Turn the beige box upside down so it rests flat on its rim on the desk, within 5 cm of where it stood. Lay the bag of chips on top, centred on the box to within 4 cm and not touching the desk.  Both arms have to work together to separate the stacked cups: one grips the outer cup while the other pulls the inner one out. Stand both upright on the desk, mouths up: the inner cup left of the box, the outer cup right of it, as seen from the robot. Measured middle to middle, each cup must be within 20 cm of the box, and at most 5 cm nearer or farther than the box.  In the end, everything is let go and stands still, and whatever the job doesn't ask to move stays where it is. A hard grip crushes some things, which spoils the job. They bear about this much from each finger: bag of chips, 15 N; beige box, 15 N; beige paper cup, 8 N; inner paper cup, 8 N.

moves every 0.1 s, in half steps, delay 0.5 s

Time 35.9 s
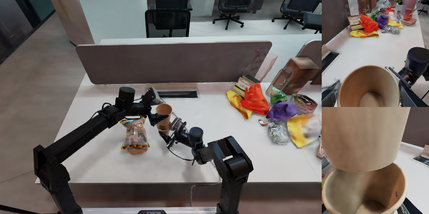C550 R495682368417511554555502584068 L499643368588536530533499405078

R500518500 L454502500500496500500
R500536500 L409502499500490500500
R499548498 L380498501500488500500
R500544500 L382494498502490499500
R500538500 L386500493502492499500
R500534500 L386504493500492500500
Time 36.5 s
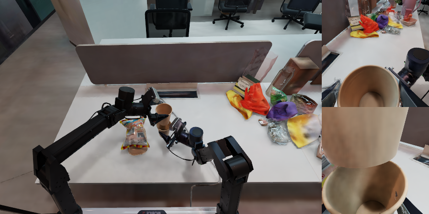C550 R495682368417511554555502584068 L498643367588536530533499406078

R500524500 L386504493500490500500
R500520500 L386504493500490500500
R501508502 L386506493500492500500
L388508493499492498500
R501496502502500501520 L398516492499494498500
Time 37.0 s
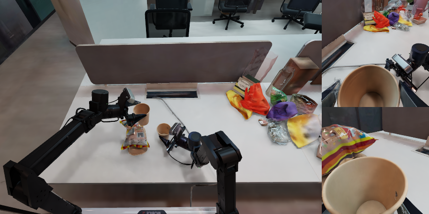C550 R495693367417512554555503584068 L470642368584536540544498410078

R500498500502500501520 L409524491499496498500
R500498500500500500513 L423538491500498500500
L433550491500498500500
L448566493
L460576496499500498500
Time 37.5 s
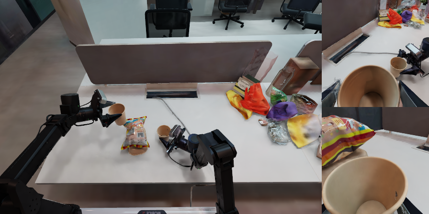C550 R495697367417511554555502584071 L442643368579536550554498416078

R523490486494500493500 L475588498
R546482469490500484500 L483594498
R559470464489500480500 L490602501503504497500
R556468460486498477500 L492604500506504498500
R552460461484498477500 L494594502506504498500
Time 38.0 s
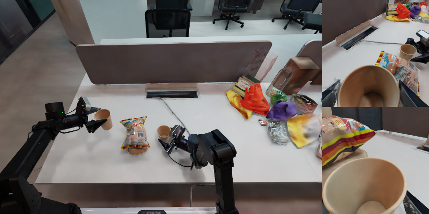C550 R495697367417511554555502584087 L424654367575537554559498419078

R547454460481498476500 L496582501506504498500
R528478472485498483500 L498556501506504498500
R510502485490498492500 L501536498
R502516493493498498500 L502514499
R499508496 L503506497
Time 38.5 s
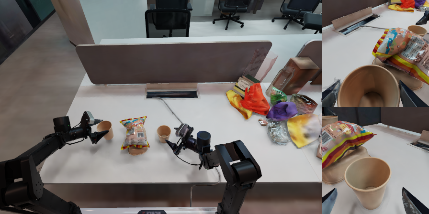C550 R506688361419524554556501583087 L420678366575537554560497420078

R497506497 L503504495499502496511
R497506497 L503504495499502496511
R499504498 L503504495499502496507
L503502495
L501502498
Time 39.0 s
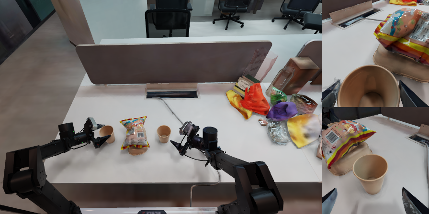C550 R511682357421533552556502583087 L419688367575536555559499420078

hold
hold
hold
hold
hold
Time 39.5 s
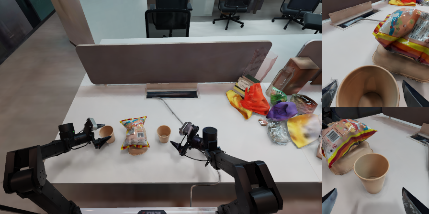C550 R511683357421534551555502584087 L420689366576535555559499419087

L492480494
L482460486
L466448474
L455450464
L448456454
L447456450
L470472465
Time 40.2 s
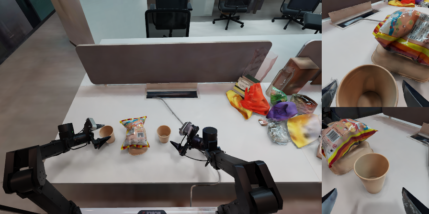C550 R511683357421534551555502584087 L419687366576535555559497419087

L495488481
L506498492
L503496497
L503496497
L504496499
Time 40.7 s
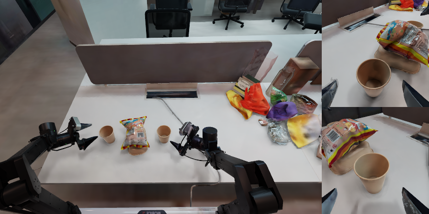C550 R511683357421534551555502584087 L406676358575535556560498420087

L502496499
hold
hold
hold
hold
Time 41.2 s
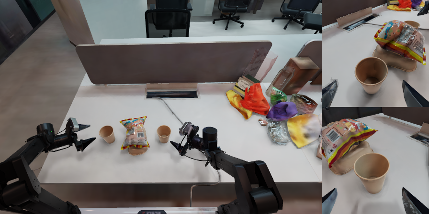C550 R511683357421534551555502584087 L406675357576535555559497419087

hold
hold
hold
hold
hold
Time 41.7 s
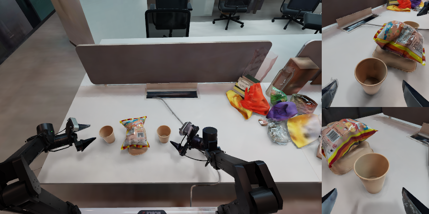C550 R511683357421534551555502584087 L406675357576535554559498419087

hold
hold
hold
hold
hold
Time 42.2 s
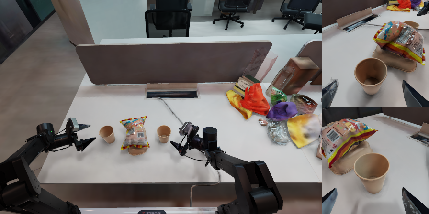C550 R511683357421534551555502584087 L406675357576535554559498419087

done
